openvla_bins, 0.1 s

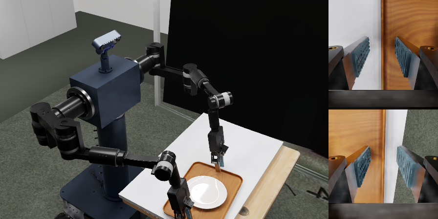R 96 466 1541, 24 83 51, -45 56 -70, 37. L 271 281 1808, 17 90 41, -47 44 -76, 37. Base. Camera 1280, 0 -83 -56

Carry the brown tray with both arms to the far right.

127 126 127 129 128 128 114 128 125 128 128 128 127 115 128 128 128
